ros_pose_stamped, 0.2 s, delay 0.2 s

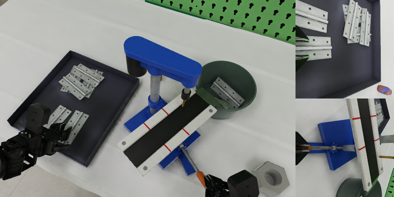R 409 -181 121, 49 59 -64, 77 -64 0, 0. L 375 292 46, 73 3 -69, 0 -100 -4, 21. Camera 216 -96 772, 46 23 -86, 45 -89 0
right_pose: {position: {x: 0.4094, y: -0.1810, z: 0.1207}, orientation: {x: -0.820, y: -0.383, z: -0.384, w: 0.182}}
right_gripper: {position: 0.0000}
left_pose: {position: {x: 0.3752, y: 0.2920, z: 0.0460}, orientation: {x: -0.918, y: 0.006, z: -0.396, w: 0.017}}
left_gripper: {position: 0.0215}

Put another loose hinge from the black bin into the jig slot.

right_pose: {position: {x: 0.4093, y: -0.1810, z: 0.1206}, orientation: {x: -0.820, y: -0.383, z: -0.384, w: 0.182}}
left_pose: {position: {x: 0.3771, y: 0.2927, z: 0.0396}, orientation: {x: -0.920, y: -0.020, z: -0.392, w: 0.009}}
left_gripper: {position: 0.0228}
